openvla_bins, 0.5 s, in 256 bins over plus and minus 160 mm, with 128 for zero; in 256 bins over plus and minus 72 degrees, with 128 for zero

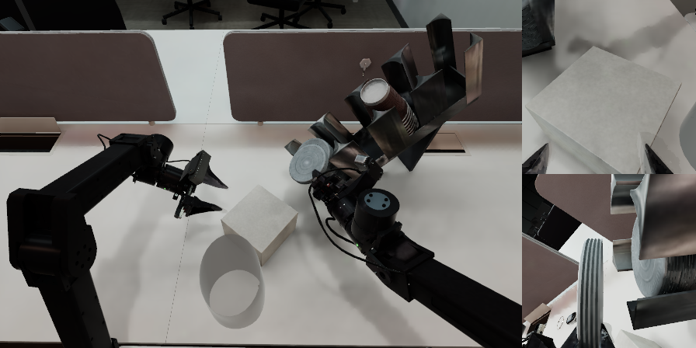R 124 4 630, -37 -60 71, 62 41 67, 11. L -99 55 694, 90 36 25, -15 79 -60, 60. Camera 733, -1 -61 -80

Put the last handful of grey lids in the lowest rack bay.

121 101 149 129 130 129 0 128 128 128 128 128 128 174
